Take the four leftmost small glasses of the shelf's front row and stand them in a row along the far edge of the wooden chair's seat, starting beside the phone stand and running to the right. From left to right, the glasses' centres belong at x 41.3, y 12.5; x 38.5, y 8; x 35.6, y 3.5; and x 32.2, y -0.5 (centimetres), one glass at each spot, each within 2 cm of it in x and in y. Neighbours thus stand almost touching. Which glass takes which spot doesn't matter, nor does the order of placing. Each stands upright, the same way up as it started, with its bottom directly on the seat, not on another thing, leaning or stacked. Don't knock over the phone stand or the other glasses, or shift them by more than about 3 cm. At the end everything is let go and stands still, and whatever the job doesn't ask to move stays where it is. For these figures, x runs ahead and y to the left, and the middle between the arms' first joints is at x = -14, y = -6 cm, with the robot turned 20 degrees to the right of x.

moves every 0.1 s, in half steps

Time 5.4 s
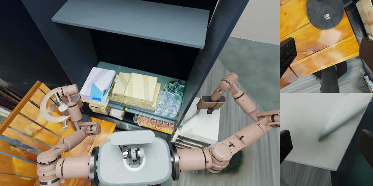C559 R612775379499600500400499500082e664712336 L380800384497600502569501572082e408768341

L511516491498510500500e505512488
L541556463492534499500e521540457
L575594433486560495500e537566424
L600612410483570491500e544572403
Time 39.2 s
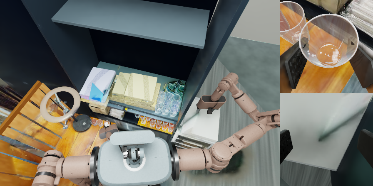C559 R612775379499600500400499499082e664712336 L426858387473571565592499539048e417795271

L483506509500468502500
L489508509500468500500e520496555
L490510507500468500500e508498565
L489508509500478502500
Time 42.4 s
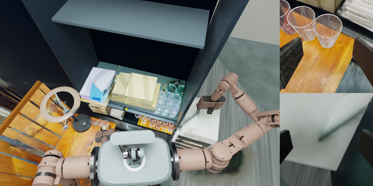C559 R612775379499600500400499499082e664712336 L426850377484571569597499524064e391797271

hold
L514504501498504500500e504500504
L555512510494518500500e515502517
L611518517492534497500e530504534
L661516523492546495500e545504549
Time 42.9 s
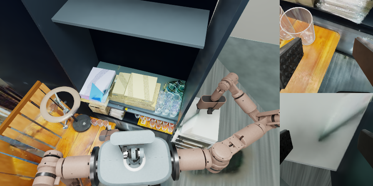C559 R612775379499600500400499499082e664712336 L442853379496574567600500505064e394797275

L693508521492556497500e556502562
L713498516496564496500e564496570
L718482512500566494500e563492572
L712470504504564494500e565486572
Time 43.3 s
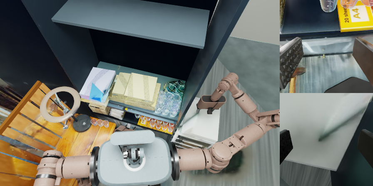C559 R612775379499600500400499499082e664712336 L486853381528575560591498459064e406796288

L689460498506558494500e560482566
L661458492508550497500e554480558
L621462494508536497500e541482545
L570476497506520496500e524488528
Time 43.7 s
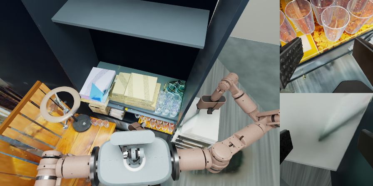C559 R612775379499600500400499499082e664712336 L516845379548571551573500432064e416793299

L526488500502508498500e509496511
L504498500
hold
hold
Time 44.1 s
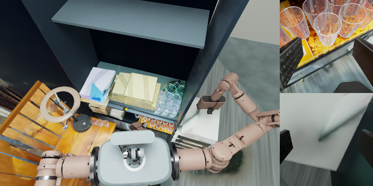C559 R612775379499600500400499499082e664712336 L518845379550571550571500430064e417793300

hold
L504506506500502500500
L509514513500506500500
L509516517500512500500e507496510
L509514519500518500500e503494514
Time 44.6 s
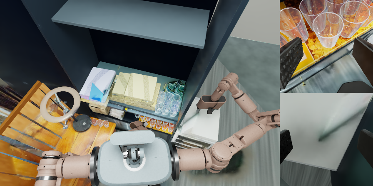C559 R612775379499600500400499499082e664712336 L519847381553571547566500424064e417792303

L509514517498518498500
L509514517500520500500
L509514519500522500500
L509516519500522500500e497484540
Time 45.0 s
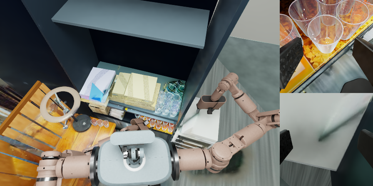C559 R612775379499600500400499499082e664712336 L522850384560571537553500415064e415789312

L509516519500516500500e510486525
L515514513498510498500
L515514513500506500500
L513516513
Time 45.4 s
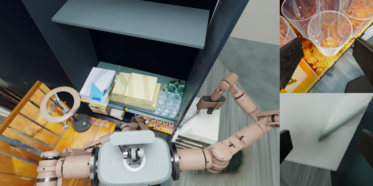C559 R612775379499600500400499499082e664712336 L523854387562571533547500412064e416787316

L515514509e530494496
L514514507e528494494
L512512505
L512508503
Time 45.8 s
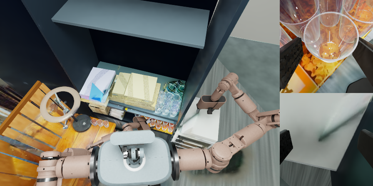C559 R612775379499600500400499499082e664712336 L527857388562571533547500412064e421785316

L506504502500500500495
L502500500500500500495
L500500500500500500491
L500500500500500500491
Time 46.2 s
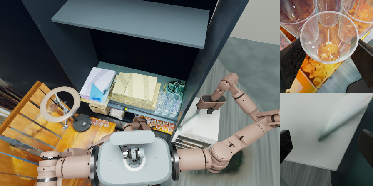C559 R612775379499600500400499499082e664712336 L527857388563571533547499412055e422785316

L500500500500500500491
L500502500500500500491
L500500500500500500491
L500500500500500500491
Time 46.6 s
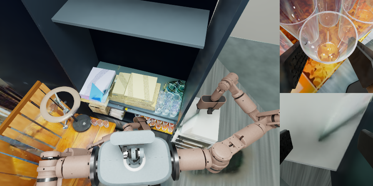C559 R612775379499600500400499499082e664712336 L527857388563571533547500412048e422785316

L500500502500500500495
L500500500500500500495
L496494498500500500495
L492490495500500500505
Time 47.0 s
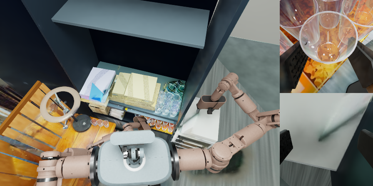C559 R612775379499600500400499499082e664712336 L527856389563570533547500412048e421785316

L488486495
L484486493
L483486491500494500500
L483488491500488500500
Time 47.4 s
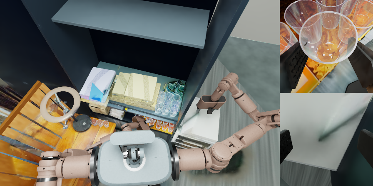C559 R612775379499600500400499499082e664712336 L525852387562570535549500413048e419788313

L485488487500482500500
L483486489500474500500
L483488487500470500500
L487488485500468500500
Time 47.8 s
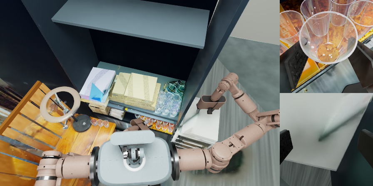C559 R612775379499600500400499499082e664712336 L520850386554570547566500424048e423791300

L487488485500470500500
L487488485498472500500e519502459
L485488487500480500500e501504480
L483486489502488502500
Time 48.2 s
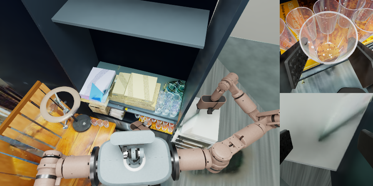C559 R612775379499600500400499499082e664712336 L517846384544570556578500438048e428791291

L490494493500494500500
L498498496
hold
hold
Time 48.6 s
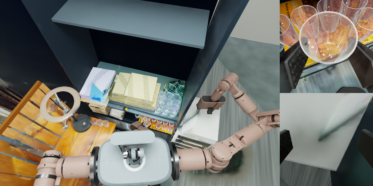C559 R612775379499600500400499499082e664712336 L516846383543570556579500439048e428792288

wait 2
L488504503498494500500e500500496
L451510513496478500500e499502480
L403520520494460500500e495506460
L356528519494446500500e492506441
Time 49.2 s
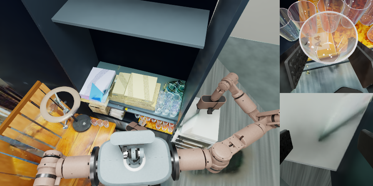C559 R612775379499600500400499499082e664712336 L502848386532572562591497458048e427792283

L319532510496434500500e489506427
L300530495498430502500e489502425
L295526479500434506500e489498425
L312518470504442506500e492496433
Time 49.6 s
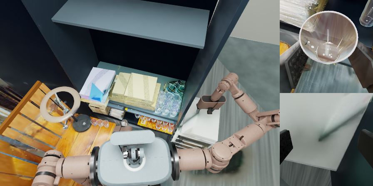C559 R612775379499600500400499499082e664712336 L461853386498572570600497506048e425792270

L350510468506454506500e493494447
L409504476502472506500e496496470
L465502490500490504500e501498490
L494500498
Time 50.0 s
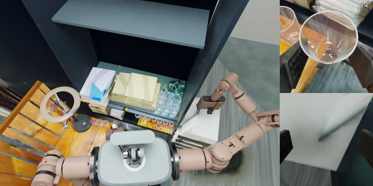C559 R612775379499600500400499499082e664712336 L445854382484571569597500523048e425792263

hold
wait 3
L492504503500496500500
L482508507500490500500
L478510507500480500500e488508533
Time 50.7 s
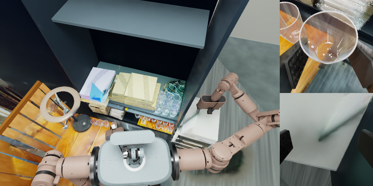C559 R612775379499600500400499499082e664712336 L442856382480571567596499530048e425792265

L479510509500474500500e493508548
L483508511502472502500
L485508509500468500500
L490508507500468500500e503502574
